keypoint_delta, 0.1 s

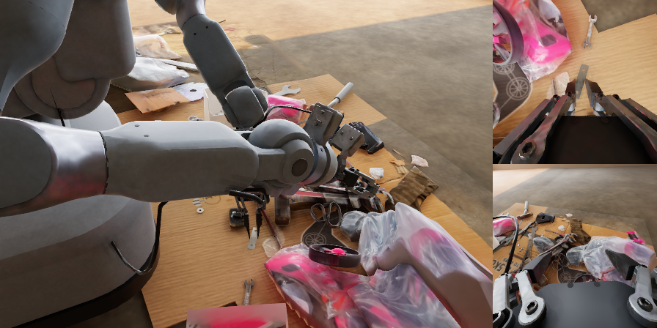R 224 499 637, 59 59 55, 67 2 -74, 101. L 23 687 659, 8 82 -56, -100 3 -9, 18. Camera 718, 1 59 81, 100 -1 0

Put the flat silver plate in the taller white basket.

L501490499518499500483500497
